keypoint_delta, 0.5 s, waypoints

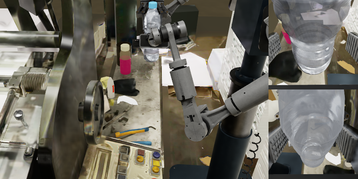R 71 369 1017, -1 59 -81, -100 1 2, 56. L 73 447 1009, 3 47 88, 100 0 -3, 81. Camera 699, 0 55 84, 100 0 0

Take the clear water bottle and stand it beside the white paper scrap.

R500500500490500500509501500 L499495508465500501538499500
